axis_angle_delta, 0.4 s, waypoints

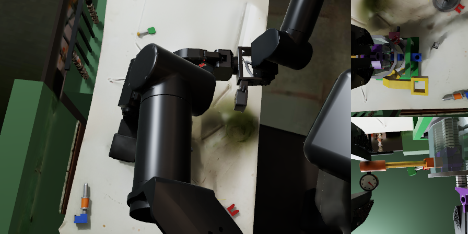R 423 -216 188, 97 24 -2, 4 -5 100, 52. L 426 -32 270, 0 -6 -100, 100 0 0, 5. Camera 304 198 1105, 8 -29 -96, -97 -26 0

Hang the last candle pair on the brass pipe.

right position: 0.0 0.0 0.0; gripper: 3.8
left position: 0.0 0.0 -1.1; rotation: 0.29 0.85 -0.45 0.1; gripper: 0.0
